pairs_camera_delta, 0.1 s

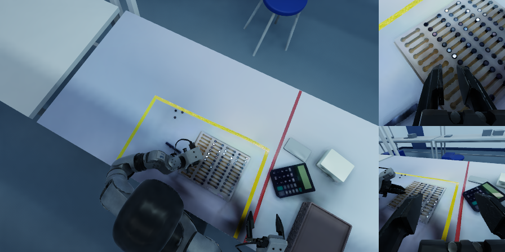R 239 290 712, 9 -85 53, 99 13 3, 80. L 35 136 932, 65 -3 76, 36 89 -28, 21. Camera 964, 0 -30 -95

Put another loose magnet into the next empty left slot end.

R: position x=+0 y=+0 z=+0 | L: position x=-24 y=-72 z=+17 rotation rx=+0.0 ry=-3.1 rz=-11.2 grip=+1
